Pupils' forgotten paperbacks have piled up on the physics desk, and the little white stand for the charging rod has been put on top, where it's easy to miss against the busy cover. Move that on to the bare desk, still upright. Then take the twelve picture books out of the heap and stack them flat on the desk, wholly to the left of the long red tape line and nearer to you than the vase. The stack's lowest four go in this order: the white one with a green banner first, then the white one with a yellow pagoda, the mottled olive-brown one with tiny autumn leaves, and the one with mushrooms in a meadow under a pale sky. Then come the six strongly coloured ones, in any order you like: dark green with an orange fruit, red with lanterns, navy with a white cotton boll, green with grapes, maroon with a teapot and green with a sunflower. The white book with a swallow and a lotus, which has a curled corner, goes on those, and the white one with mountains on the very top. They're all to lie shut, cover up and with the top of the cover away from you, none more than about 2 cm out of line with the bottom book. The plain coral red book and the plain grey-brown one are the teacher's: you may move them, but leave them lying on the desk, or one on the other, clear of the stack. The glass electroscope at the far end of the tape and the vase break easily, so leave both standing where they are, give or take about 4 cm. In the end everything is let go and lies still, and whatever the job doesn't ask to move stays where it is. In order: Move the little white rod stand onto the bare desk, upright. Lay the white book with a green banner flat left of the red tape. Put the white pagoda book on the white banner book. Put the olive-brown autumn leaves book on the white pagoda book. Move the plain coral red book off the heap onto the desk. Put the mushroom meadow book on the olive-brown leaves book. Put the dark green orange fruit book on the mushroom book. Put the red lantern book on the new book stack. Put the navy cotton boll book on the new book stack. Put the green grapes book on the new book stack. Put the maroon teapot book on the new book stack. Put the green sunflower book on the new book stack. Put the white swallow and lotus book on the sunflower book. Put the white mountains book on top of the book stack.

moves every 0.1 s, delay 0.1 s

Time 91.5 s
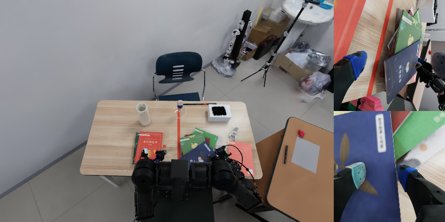C557 R568790350463568563589507545041e588723273 L488779344560547564547414520086e470733261

R486502494 L531504471496498492500
R488502495 L521503480496498494500e499488487
R489502495 L518506484496498495500e493492492
R489502495 L518509485498500496500
R488502494 L520511484497500496500
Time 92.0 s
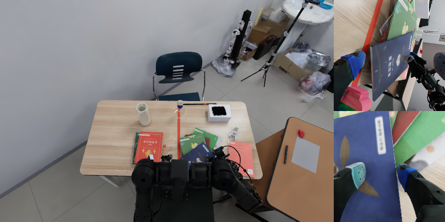C557 R564790349463567564589507544041e588723271 L500780335563543565536410524090e470728256

R490502495 L514509488497500497500
R494501497 L510509494e490501501
R496501497 L506512497e486503504
R496501497 L505512496
R496501498 L503509499
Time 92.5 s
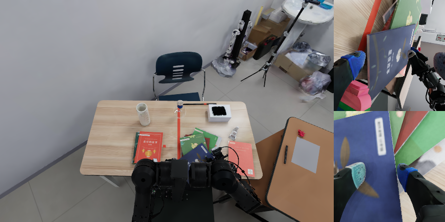C557 R562791348462567564589508545041e587723271 L504785332564543564533410527090e469729256

R496500498 L503508500
R496500498 L503508500
R498498499 L503506500e492503504
R499497499 L503505500e491502504
R499498499 L501504498
